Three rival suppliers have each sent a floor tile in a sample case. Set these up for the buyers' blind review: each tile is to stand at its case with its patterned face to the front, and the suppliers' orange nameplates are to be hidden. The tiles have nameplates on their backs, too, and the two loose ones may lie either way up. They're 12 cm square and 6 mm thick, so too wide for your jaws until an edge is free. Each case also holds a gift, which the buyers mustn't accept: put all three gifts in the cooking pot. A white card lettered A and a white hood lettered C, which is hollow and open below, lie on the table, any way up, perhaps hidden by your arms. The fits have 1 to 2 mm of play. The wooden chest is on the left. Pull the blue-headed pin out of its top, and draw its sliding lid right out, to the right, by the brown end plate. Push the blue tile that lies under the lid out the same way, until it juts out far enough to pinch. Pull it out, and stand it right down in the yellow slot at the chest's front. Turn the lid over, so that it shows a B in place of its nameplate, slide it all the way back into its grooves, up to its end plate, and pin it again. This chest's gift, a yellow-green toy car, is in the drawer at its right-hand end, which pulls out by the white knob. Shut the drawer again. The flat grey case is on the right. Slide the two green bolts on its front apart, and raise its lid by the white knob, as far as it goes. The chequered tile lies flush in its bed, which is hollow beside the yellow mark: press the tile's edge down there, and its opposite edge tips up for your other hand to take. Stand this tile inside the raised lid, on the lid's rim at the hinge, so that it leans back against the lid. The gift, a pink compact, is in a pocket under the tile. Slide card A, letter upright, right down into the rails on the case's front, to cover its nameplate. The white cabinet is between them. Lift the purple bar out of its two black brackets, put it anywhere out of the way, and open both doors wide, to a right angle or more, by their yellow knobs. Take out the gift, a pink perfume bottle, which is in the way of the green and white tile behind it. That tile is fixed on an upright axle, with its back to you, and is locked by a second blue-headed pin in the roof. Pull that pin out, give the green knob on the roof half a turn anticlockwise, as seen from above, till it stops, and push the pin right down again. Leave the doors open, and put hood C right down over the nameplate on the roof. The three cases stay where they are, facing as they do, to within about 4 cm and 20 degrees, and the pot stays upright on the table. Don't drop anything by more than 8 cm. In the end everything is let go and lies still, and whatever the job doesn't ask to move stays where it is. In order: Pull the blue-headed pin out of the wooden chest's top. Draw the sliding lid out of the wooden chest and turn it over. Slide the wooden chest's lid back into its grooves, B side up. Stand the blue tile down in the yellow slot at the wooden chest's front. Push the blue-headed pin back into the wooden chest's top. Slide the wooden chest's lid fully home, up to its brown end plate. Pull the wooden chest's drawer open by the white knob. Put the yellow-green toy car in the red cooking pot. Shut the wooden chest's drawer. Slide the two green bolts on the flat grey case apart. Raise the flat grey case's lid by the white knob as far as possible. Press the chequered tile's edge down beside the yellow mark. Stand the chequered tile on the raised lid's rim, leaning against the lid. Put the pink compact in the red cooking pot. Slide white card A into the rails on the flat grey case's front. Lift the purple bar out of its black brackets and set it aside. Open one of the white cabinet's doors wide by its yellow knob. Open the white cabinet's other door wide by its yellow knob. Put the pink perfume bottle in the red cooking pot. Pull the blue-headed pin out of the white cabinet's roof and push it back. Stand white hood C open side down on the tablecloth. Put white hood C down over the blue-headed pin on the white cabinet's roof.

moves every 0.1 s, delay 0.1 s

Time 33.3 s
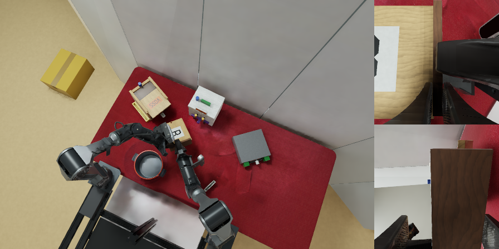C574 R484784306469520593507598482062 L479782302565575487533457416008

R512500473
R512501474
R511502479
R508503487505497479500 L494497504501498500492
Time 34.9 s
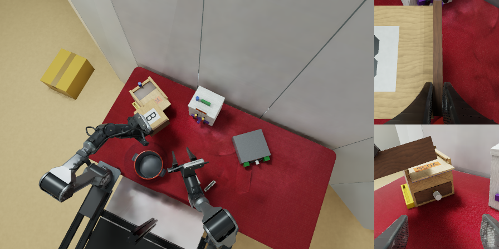C574 R486781297469518593595507530062 L454771319564574521555475421008

R504508497511493458500 L472508534506495502492
R503508497507495469500 L480508524503496502492
R504508497507495469500 L478508523503496501492
R504508497508494466500 L474508525503496501492
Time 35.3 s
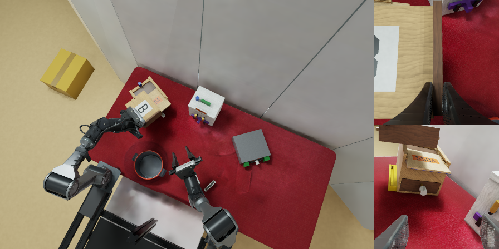C574 R486781297469518593586464536062 L445773329561574529560481422008

R504508497510494461500 L469509530504495502492
R504508497507495470500 L477507521503496501492
R504508497507495469500 L475506520503496501492
R504508497508495466500 L470507521504495501492
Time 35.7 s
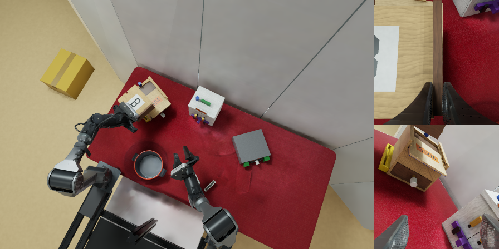C574 R486781297469518593564432535062 L437776337557574536565486425008

R504507498509494462500 L467508523504495501492
R504507497507495470500 L474507518503496501492
R504508498505496474500 L477506513502497501492
R504507498505497478500 L479504511502497500492
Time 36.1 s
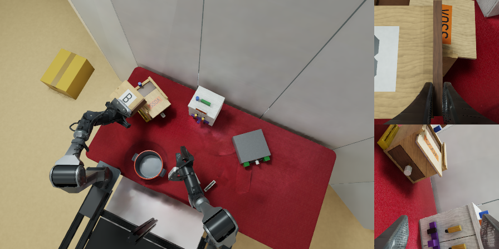C574 R486781297469518593532410529062 L427778344554573542569490428008

R505507498504497479500 L481503509502497500492
R504507498503498482500 L484503507
R504507498502498486500 L487503505501498500492
R504507498501498488500 L489503504
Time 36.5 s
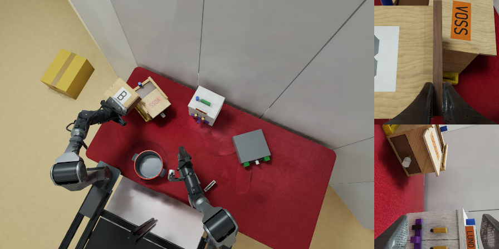C574 R486781297468518593511403523062 L421779347552573546571493430008

R504507498501499490500 L491502503
R505507498500499491500 L492502503500499499492
R504507498500499491500 L492501503
R504507498500499492500 L492501503501499499492
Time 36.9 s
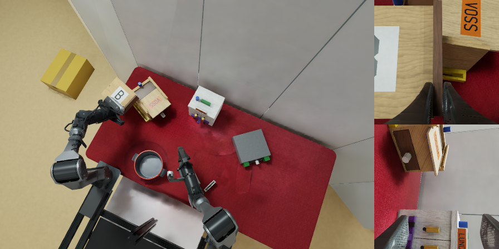C574 R486781297468518593499402519062 L418780348550572547572494431008

R504507498499500494500 L495501502
R504507498499500496500 L498500501
R504507498
R504506498
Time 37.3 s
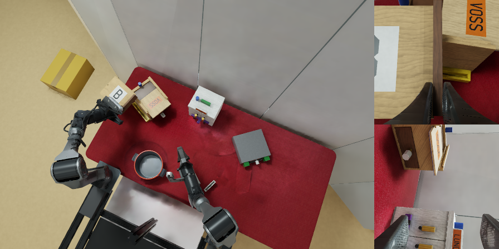C574 R486781297468518593493402517062 L416780349550572548573495431008

R504507498
R504507498
R504506498
R504507498
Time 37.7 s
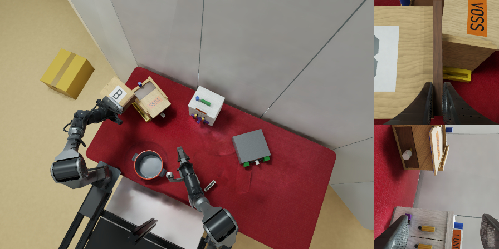C574 R486781297468518593493402517062 L416781349550572548573495432008

R504507498
R504507498
R504507498
R504506498
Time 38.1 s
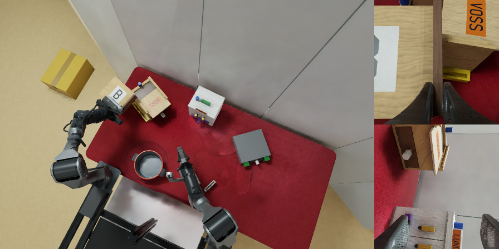C574 R486781297468518593493402517062 L416781349551572548573494432008

R504506498
R503505498
R502504499
R502503499
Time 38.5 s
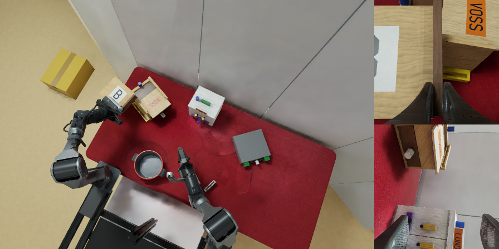C574 R487782297469519593492402518062 L416781349551572548573494432008

R502503499
R502503499
R502503499
R502503499
R501503499
R500502499
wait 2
R497502504499500501469 L485503505501497501492
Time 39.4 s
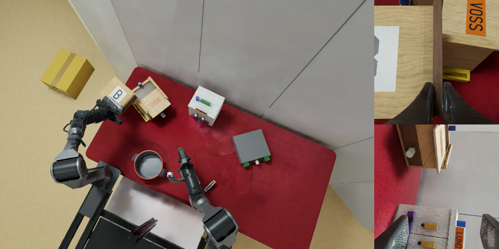C574 R487782296469520593492402518062 L416781349551572548573494432008

R495503508500500501468 L471505510503495502492
R494503511501499501483 L464506513505494503492
R487505522502498501500 L469505510504495502492
R481506532504498502500 L474504507504496502492
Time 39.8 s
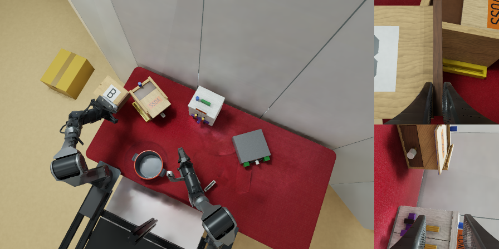C574 R486784298469520593492402518031 L407782352547571553576497436008

R483504529504498502500 L483503505503498501492
R482505530505498502500 L491501502
R481506533505497503500 L498500501
R480506536505497503500
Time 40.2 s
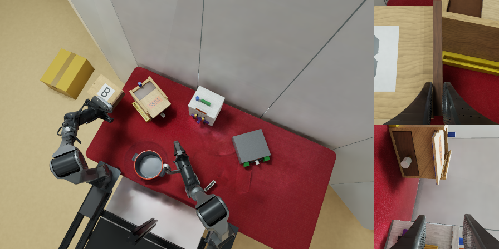C574 R480786308466516593493401515031 L402783354544570556578500438008

R479507537505497503500
R478507537505497502500
R479507536505497502500
R479507536505497502500
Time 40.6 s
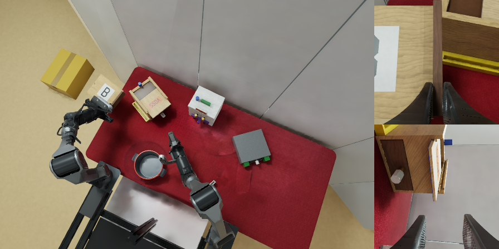C574 R473789320462510592495401509031 L402783354544570556578500438008

R479508537505497502500
R480509535504498502500
R487508523
R489507519501498501500
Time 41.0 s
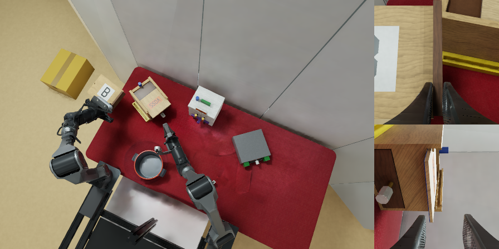C574 R467792331460504591497400503031 L402783353545570556578500438008

R489506519501498501500
R489506520502498501500
R490506517
R492505514
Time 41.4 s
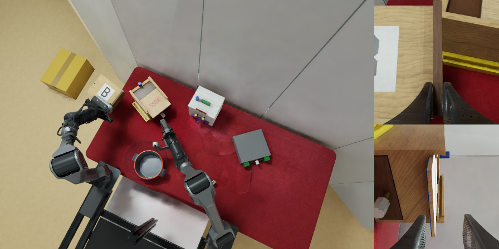C574 R463793337458502591498400501031 L402783353545570556578500438008

R494504511501500501500
R495503510
R495503509
R495503509501499501500
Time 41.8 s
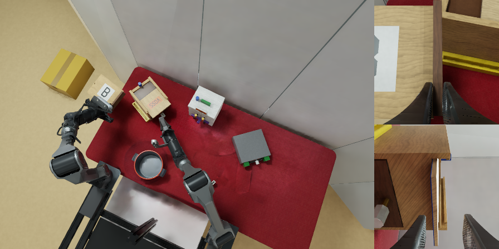C574 R461795340457501591499400500031 L402783353545570556578500438008

R495503510
R496503508
R497502506
R498502504
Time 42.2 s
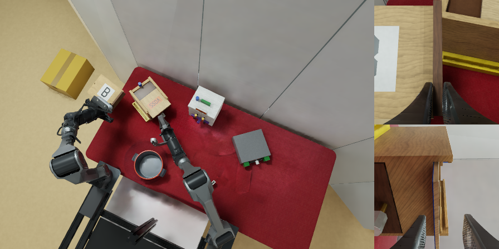C574 R460795342457499590499400499031 L402783353545570556578500438008

R499501503
R499501502
R499501502
R499501502
R499501502
R499501502
R499501502
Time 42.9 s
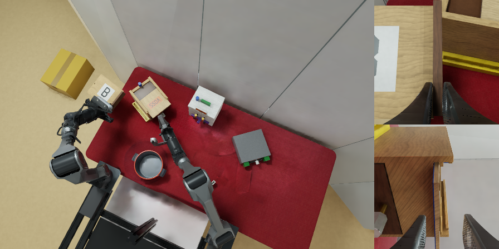C574 R460795342457500590499400499031 L402783353545570556578500438008

hold
hold
hold
R498501506
R496503512
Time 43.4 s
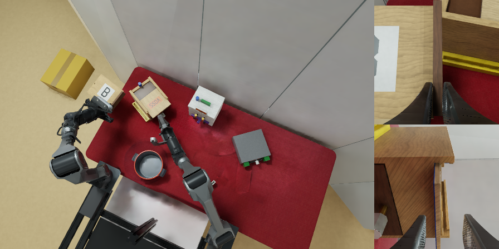C574 R460796343457500590499400499031 L402783353545570556578500438008

R494503519
R493503522
R494502517
R496501512
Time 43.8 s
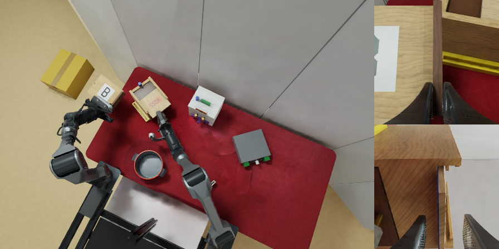C574 R457797349457499590500400499031 L402783353545570556578500438008

R498501506
R499501502
R500500500500500500470
R500500500501501500470
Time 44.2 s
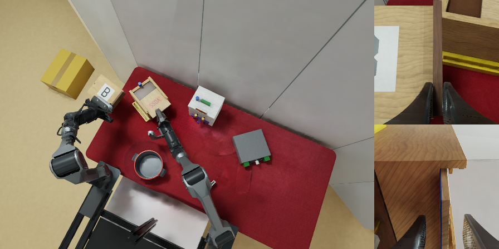C574 R456797351457500590499400500023 L402783353545570556578500438008

R500500500501500500485
hold
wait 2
R503499497
R505499494
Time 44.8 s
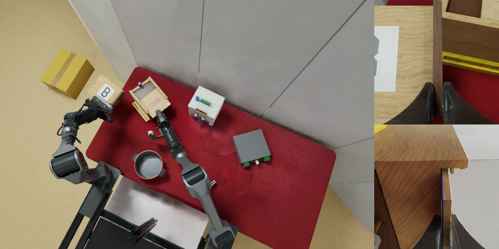C574 R456797351457500590499400499006 L402783353545570556578500438008

R512500485
R518501478
R524501471499500499496
R526501468
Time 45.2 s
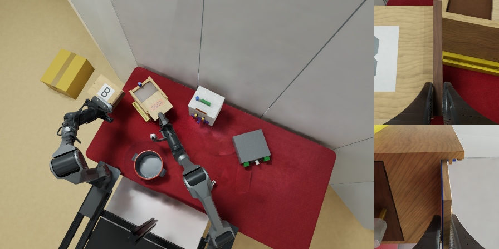C574 R460797346457499590500400499006 L402783353545570556578500438008

R526501467498500498496
R526500468497500498496
R521500475496500498496
R515500481497500498496
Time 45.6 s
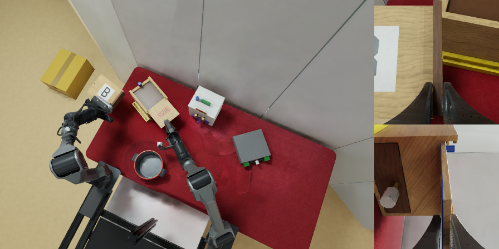C574 R468797336457501590499400501006 L402783353545570556578500438008

R509500488
R505500493
R501496495498500502496
R499492496498500505496
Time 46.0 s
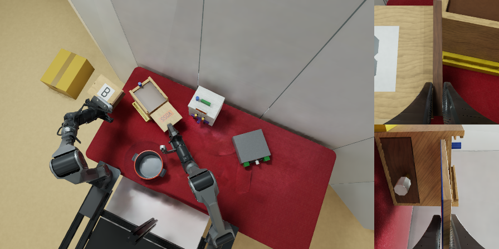C574 R471799333457505590498400504006 L402783353545570556578500438008

R496490493494500511496
R495488490492500515496
R492487487489500519496
R490487486488500521496
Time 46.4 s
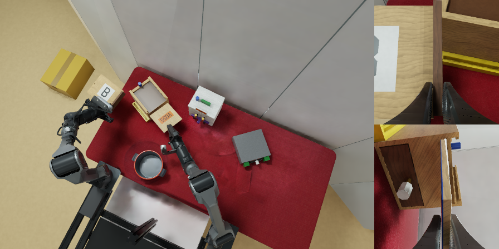C574 R471798331456507590508401512006 L402783353545570556578500438008

R490488487487501521496
R491490489487501521496
R491491490486501521496
R491492490485500521496
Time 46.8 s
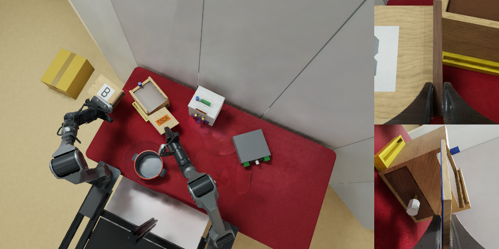C574 R467797327455511588530408526006 L402783353545570556578500438008

R491493490485500520496
R490493490485500520496
R490493491486500519496
R490493491487500518496
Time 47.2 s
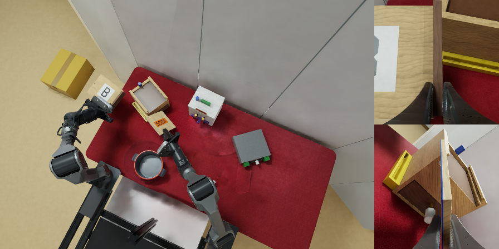C574 R465797325453516587549423541006 L402783353545570556578500438008

R492493492490500514496
R492493492491499513496
R491493491491498514496
R491493491491498513496
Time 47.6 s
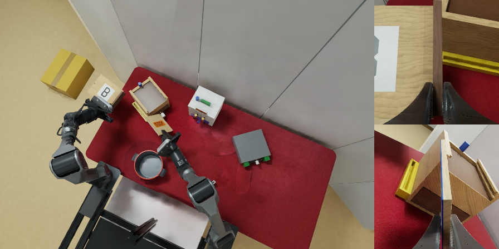C574 R463797324451520585561438549006 L402783353545570556578500438008

R493492493494499509496
R495492495498499504496
R496492496
R497492496
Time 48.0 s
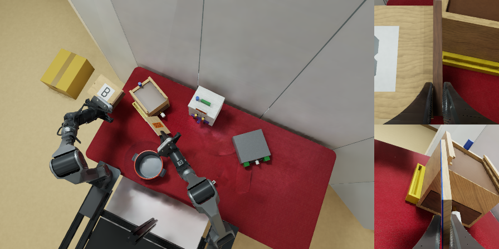C574 R462797322449521584566448554006 L402783353545570556578500438008

R497492496
R497492496
R497492496
R497492496
R497493497
R498496498
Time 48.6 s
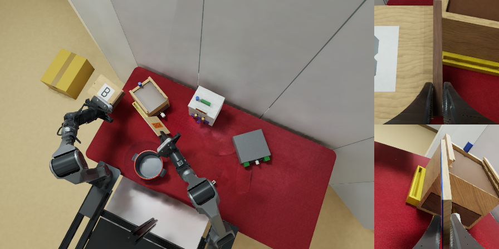C574 R461796322449521583566448554006 L402783353545570556578500438008

hold
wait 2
R496499497495500506496
R493499495490499513496
R490500495486499517496
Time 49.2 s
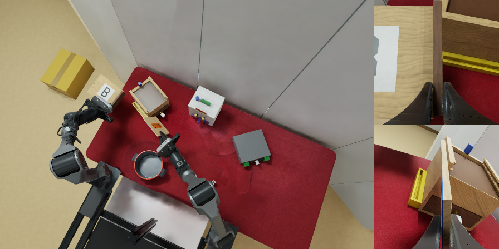C574 R460795321448521583568451555006 L402783353545570556578500438008

R488501496485499519496
R482500508485499519496
R475498520485499520496
R472499530488499517496
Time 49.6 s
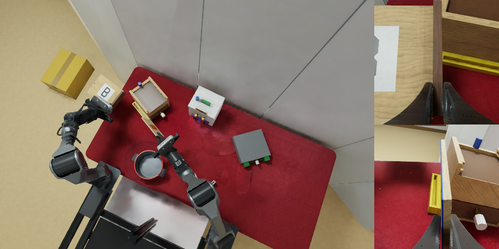C574 R456794321443523579575476561006 L402783353545570556578500438008

R473505534490499513496
R475508535492499510496
R478507536496500508496
R481505535499500507496
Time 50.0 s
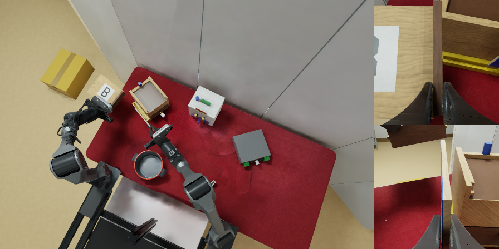C574 R446794332439521576577495563006 L402783353545570556578500438008

R485504532501500505496
R490504526501500503496
R493505522501501502496
R495506519501501502496
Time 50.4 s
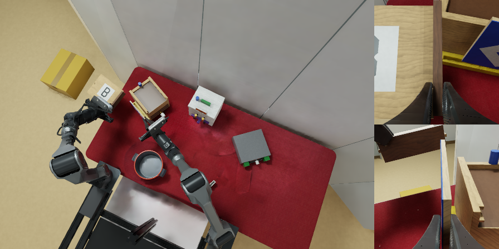C574 R440794341437516576577499564006 L402783353545570556578500438008

R496507517502501502496
R498507514
R499506513
R499505512501501501496
